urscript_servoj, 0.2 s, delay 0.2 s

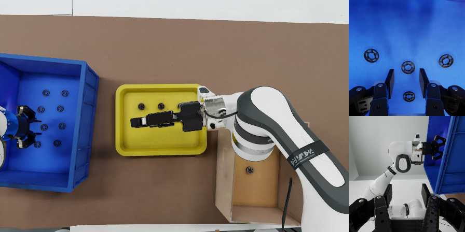R joints 17 11 8 -115 100 107 -38, 483 75 297, -12 99 -1, -2 -2 -100, 55. L joints 2 -3 -4 -139 0 137 -88, 480 456 46, 0 0 -100, 100 3 0, 40. Camera 457 2 862, 8 -4 -100, 0 -100 4
servoj([0.2957, 0.1865, 0.1462, -2.0131, 1.7458, 1.8702, -0.6591]) # right
rq_move(96) # right
servoj([0.0311, -0.0531, -0.0726, -2.4251, -0.0031, 2.3892, -1.5315]) # left
rq_move(139) # left

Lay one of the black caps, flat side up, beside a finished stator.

servoj([0.2970, 0.1932, 0.1515, -2.0063, 1.7671, 1.8792, -0.6772]) # right
rq_move(98) # right
